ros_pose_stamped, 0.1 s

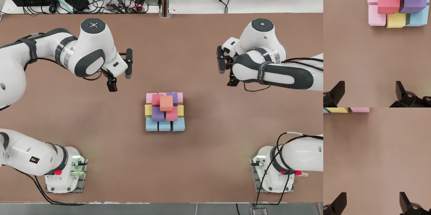R 385 -300 193, 0 0 -100, 100 1 0, 86. L 332 245 243, 1 4 -100, -100 -2 -1, 86. Camera -93 29 1035, 35 0 -94, 0 -100 0
right_pose: {position: {x: 0.3851, y: -0.2998, z: 0.1934}, orientation: {x: 0.702, y: 0.712, z: 0.002, w: 0.001}}
right_gripper: {position: 0.0860}
left_pose: {position: {x: 0.3318, y: 0.2454, z: 0.2429}, orientation: {x: -0.714, y: 0.700, z: 0.013, w: 0.018}}
left_gripper: {position: 0.0858}

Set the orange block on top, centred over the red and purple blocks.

left_pose: {position: {x: 0.3258, y: 0.2446, z: 0.2448}, orientation: {x: -0.708, y: 0.706, z: 0.001, w: 0.000}}
left_gripper: {position: 0.0860}
